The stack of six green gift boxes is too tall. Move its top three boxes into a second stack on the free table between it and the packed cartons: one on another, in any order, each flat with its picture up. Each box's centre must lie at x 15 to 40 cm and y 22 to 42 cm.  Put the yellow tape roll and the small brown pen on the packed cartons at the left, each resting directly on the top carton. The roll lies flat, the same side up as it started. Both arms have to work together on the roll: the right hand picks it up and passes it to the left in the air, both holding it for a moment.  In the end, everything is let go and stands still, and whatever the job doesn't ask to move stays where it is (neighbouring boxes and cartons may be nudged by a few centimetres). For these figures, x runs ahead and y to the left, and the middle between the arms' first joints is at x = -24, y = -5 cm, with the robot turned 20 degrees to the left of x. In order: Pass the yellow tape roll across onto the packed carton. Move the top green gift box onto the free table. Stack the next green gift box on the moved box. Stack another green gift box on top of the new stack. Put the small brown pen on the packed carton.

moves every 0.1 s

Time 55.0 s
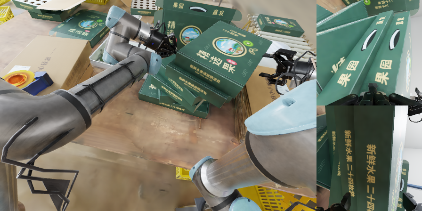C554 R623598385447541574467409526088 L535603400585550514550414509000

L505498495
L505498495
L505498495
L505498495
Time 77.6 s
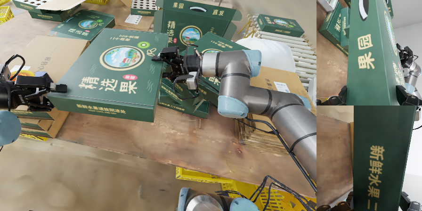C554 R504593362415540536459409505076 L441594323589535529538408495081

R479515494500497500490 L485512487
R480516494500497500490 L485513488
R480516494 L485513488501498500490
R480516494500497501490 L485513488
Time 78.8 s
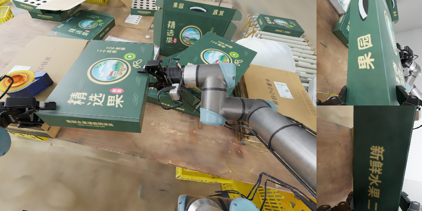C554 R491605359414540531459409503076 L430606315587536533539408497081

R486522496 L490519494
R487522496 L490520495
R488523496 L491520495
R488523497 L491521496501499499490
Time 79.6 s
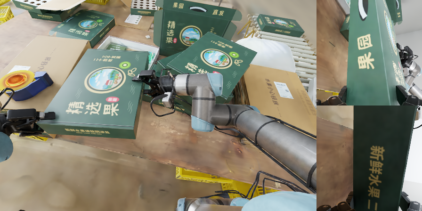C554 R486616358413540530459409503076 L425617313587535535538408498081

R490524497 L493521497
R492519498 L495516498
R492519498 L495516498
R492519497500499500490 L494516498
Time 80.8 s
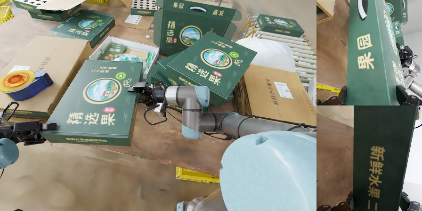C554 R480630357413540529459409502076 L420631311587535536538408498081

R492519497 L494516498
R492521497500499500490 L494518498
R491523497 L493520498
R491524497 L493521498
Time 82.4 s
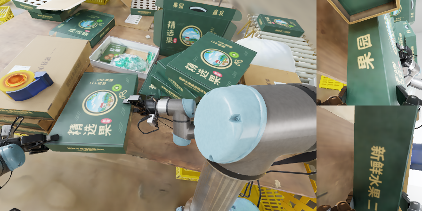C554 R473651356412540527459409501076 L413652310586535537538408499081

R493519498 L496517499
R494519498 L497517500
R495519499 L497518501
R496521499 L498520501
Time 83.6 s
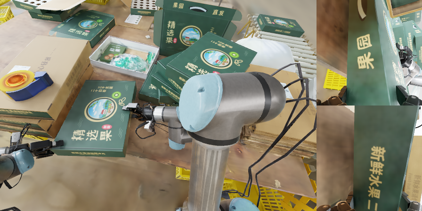C554 R470666357412540527459409501076 L411667310586535538538408499082

R498517500 L500515502
R498516500 L500515502
R498516500 L500514502
R498514500 L500513502
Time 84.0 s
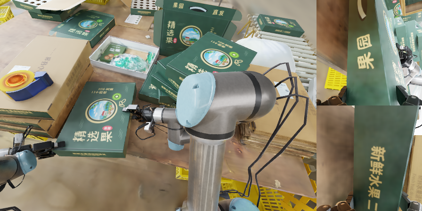C554 R470670357412540527459409501076 L411671310586535538538408499082

R498513500 L500512502
R499512500 L501510502
R499511499 L501509502
R499510499 L501508502
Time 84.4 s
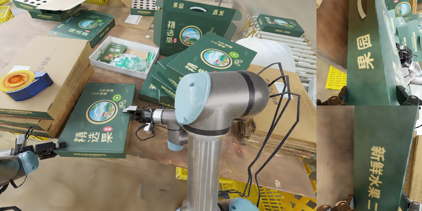C554 R470673357412540527459409501076 L411674311586535538538408499082

R499509499 L501507502
R499508499 L501506502
R499507499 L501506502
R499506499 L501505502
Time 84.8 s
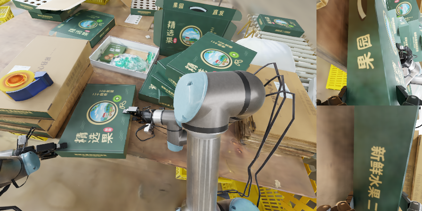C554 R470675357412540527459409501076 L411676311586535538538408499082

R499506499 L501504502
R499505499 L501504502
R499505499 L501503502
R499504499 L501503502
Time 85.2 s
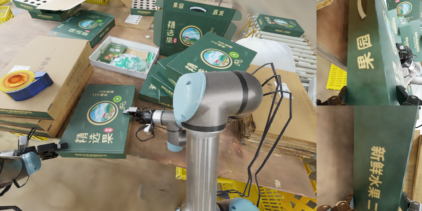C554 R470676358412540527459409501076 L411677311586535538538408499082

R499504499 L501503502
R499505498 L501503501
R499505498 L501503501
R499505498 L501503501
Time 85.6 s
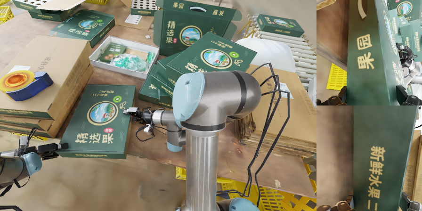C554 R470677358412539527459409501076 L411678311586535538538408499082

R499505498 L501503501
R499506498 L501503502
R499506499 L501503502
R499505498 L501502502
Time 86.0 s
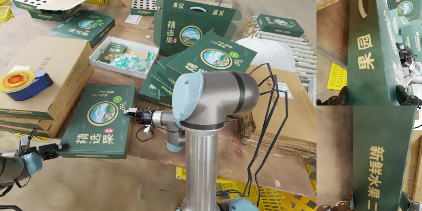C554 R470678358412539527459409501076 L411679311586535538538408499081

R499504498
R499503498
R499502498
R499502498 L501498501
R499502498 L501498501
R499501498 L501498501
R499501498 L501498501
R499501498 L501498501
R499501498 L501498501
R499501498 L501498501
R499501498 L501498501
R499501498 L501498501
R499501498 L499498500
R499501498 L498498500
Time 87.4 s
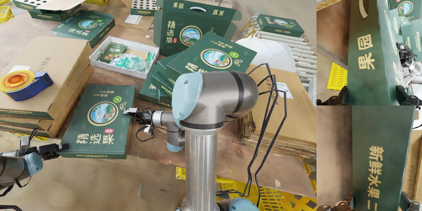C554 R470678358412539527459409501076 L411680311586535538538408499081

R499501498 L494498498501500500514
R499501498 L490497496501500500507
R500501498 L485497494501500500507
L481496493501500500507
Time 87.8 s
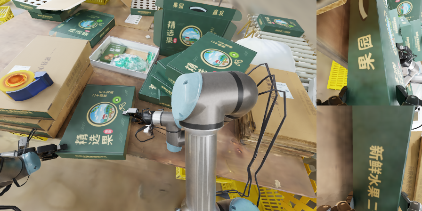C554 R469678357412539526460409501076 L409679310586535538538408498084

R502502501 L484497494501500501506
R503501500 L485496494
R504501500500500500460 L486496494
R500500500500500500460 L500500500
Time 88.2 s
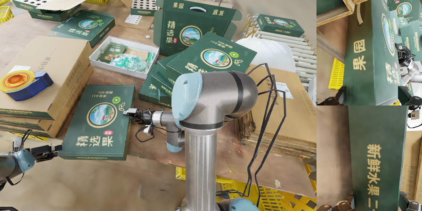C554 R469679358412539527459409501074 L405679309586535538538408498087

R500500500500500500460 L500500500
L502501501
L503501500
hold
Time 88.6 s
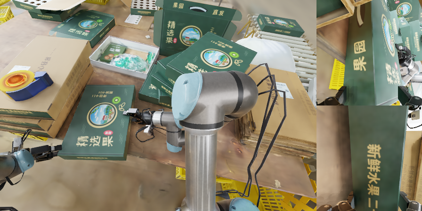C554 R469679358412539527459409501074 L405679309586535538539408498087

hold
hold
R505499500500500500514 L498499498
R511498500500500500514 L496498497
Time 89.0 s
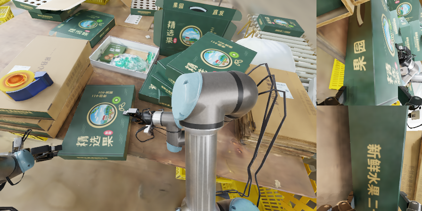C554 R470679358412539527459409501074 L405679309586535538539408498087

R517498500500500500514 L493498496
R522497500500500500514 L490497496
R524496500500500500509 L489496495500500500500
R520497500 L491497496
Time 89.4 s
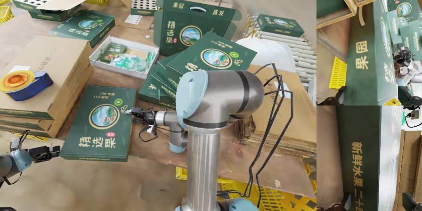C554 R474678358412539527459409501088 L404678308586535538538408498087

R520497500 L491497496
R520497499 L490497496
R522497499 L490496496
R520498499 L490496496
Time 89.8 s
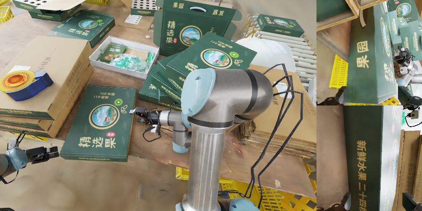C554 R479677358412539527459409501088 L402678307586535538538408498087

R520495498 L494491498
R519492496 L498486500500500500500
R519489495 L501482502
R519487494500501500500 L503479503500501499500
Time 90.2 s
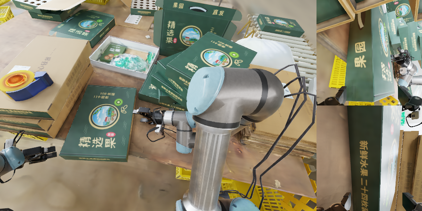C554 R483675357412539527459409501088 L401675307586535538538408498087

R520487494 L505477504
R520486493500502500500 L506476504
R520486493 L506475505
R520486493 L506475505500502500500
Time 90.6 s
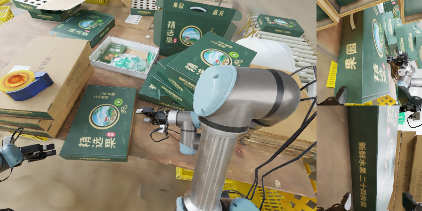C554 R488672356413539528459409501088 L402670307587534537537407498087

R516489494 L504480504
R516489494500502500500 L504480504
R516489494 L505480504
R517488494 L506478504
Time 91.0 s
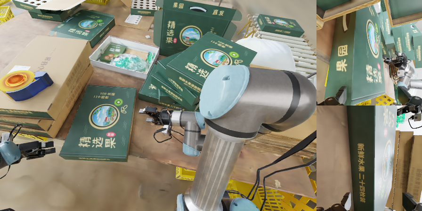C554 R492669354413540529459409501088 L403665308587534536537407498087

R518487494500502501500 L506477504
R519486493 L506476504500501500500
R520486493499502501500 L506475504
R520486493 L506475505
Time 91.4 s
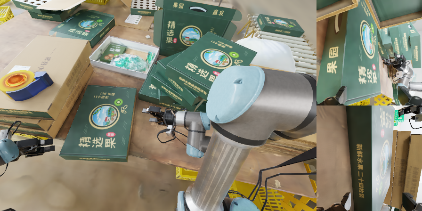C554 R496666353413539531459409502088 L405660309587534535537407498087

R520486493499502500500 L507475505500502500500
R516489494 L505480504
R515489494 L507481505
R516488494500502500500 L508482506500502500500
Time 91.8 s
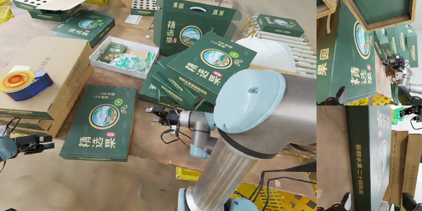C554 R500663352414539532459409503088 L406655310588534534537407497087

R517487494 L510481507
R518487494 L511480508500503500500
R519486493500502501500 L511479508
R519486493 L512479509
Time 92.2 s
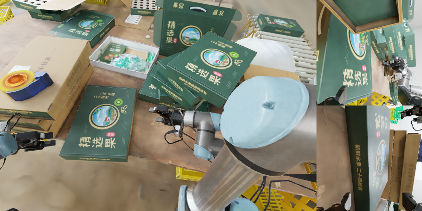C554 R504660350414539533459409503088 L409651312588534532537407497087

R519486493 L512479509501503500500
R520486493500502500500 L512479509
R515489494 L509483507
R516489494 L510485508500503499500
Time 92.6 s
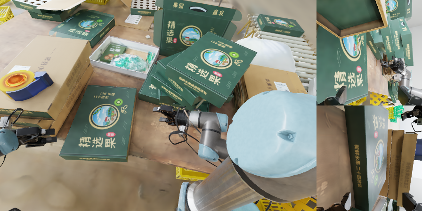C554 R509656349415539534460409504088 L412646313589534531537407496087

R516489494500502500500 L512486509
R517488493 L514487511500503499500
R518487493 L516487512500504500500
R519486493500502501500 L516487513500504500500
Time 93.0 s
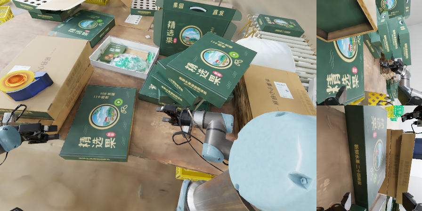C554 R513653348415539535459409504088 L415643316590533528536407495087

R519486493 L517487513500504500500
R519486493500502501500 L517486514500504500500
R519486493 L517486514500504499500
R515489494 L513489511501503500500
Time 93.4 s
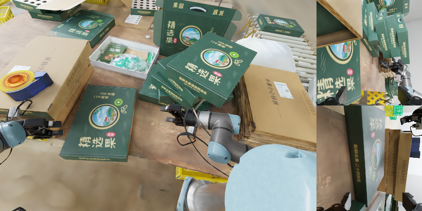C554 R517650346415539536460409504088 L419641319591533525535407494087

R515489494500502500500 L514490511501503500500
R516488495 L515492511501503500500
R517487494500502500500 L516492513500504500500
R518487494 L518492514500504499500
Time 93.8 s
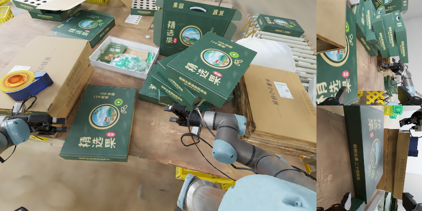C554 R521647345416539537460409505088 L423639321592533523535407493087

R519486494500502500500 L518493515500504499500
R519486494 L519493515500504499500
R520486494500502501500 L519493515500504499500
R520486493500502501500 L519493515500504499500
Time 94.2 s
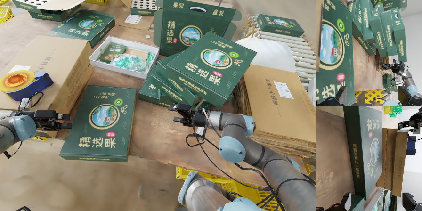C554 R525644344416539539460409505088 L427637325593532519534406492087

R516489495 L515494512500504500500
R515489495500502500500 L515494512500504500500
R516489495 L515494512500504500500
R517488495500503500500 L516494513500504500500
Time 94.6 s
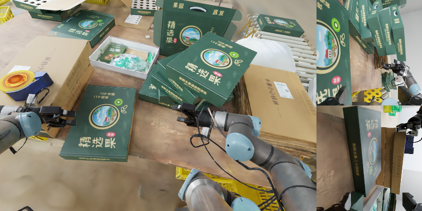C554 R529641342417539540460408506088 L431636327593532516533406491087

R519487494 L517494514500504499500
R519486494 L518494515500504499500
R520486494500503500500 L519494515500504499500
R520486494 L519494516500504499500
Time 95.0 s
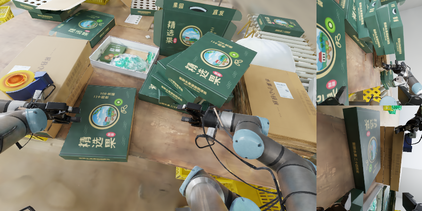C554 R533638341418539541460408507088 L435635330594531514533406491087

R520486494 L519493516500504500500
R515489495 L515494512500504500500
R516489495500502501500 L515494512500504500500
R516489496500503501500 L515495512500504500500
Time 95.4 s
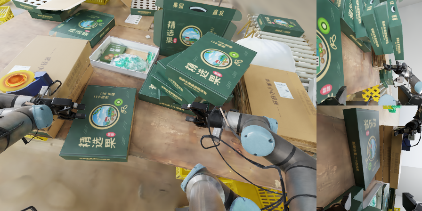C554 R538635340418539543460408507088 L439634334595531510532406489087

R518488496500504501500 L517495513500504499500
R520488496500504500500 L518494514500504499500
R520487496500504500500 L519494515500504499500
R521487495500504500500 L519493515500504499500
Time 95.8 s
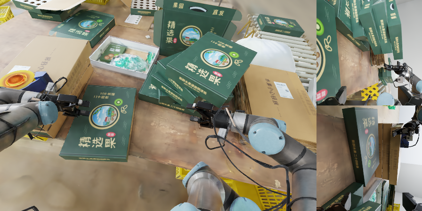C554 R542632339419538545461408508088 L443633337595530507531406489087

R521487495500504500500 L519493515500504500500
R521487495500504501500 L519493515500504500500
R517490496500503501500 L515495512501503500500
R517490497500504501500 L515495513501503500500
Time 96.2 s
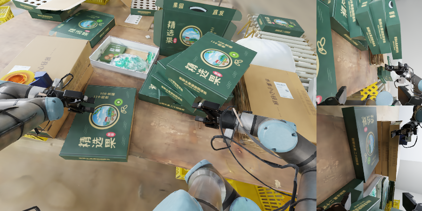C554 R547629338421538548461408510088 L448631340595530504530406488087

R517490498500504500500 L515495513500503499500
R519490498501505500500 L516494514500504499500
R521489498501505500500 L518494515500504499500
R522489497501506500500 L518494515500504499500
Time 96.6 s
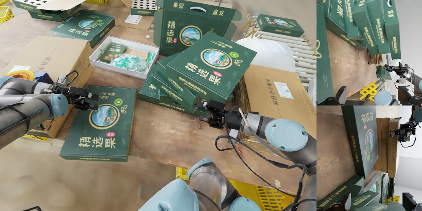C554 R552626337423538551462408511088 L451630343596530501529405487087

R522488497500506501500 L519494515500504499500
R522488497500506501500 L519494515500504500500
R522488497500506501500 L519494515500504500500
R517491498500504500500 L515495512500503500500
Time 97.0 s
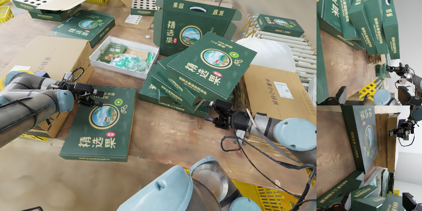C554 R557624336425538554463408513088 L456629347596529498529405486087

R518492500500504500500 L515495513500503500500
R518492502500504500500 L515495513500503500500
R520492504500505500500 L516495514500503499500
R522492505500505501500 L517495515500503499500
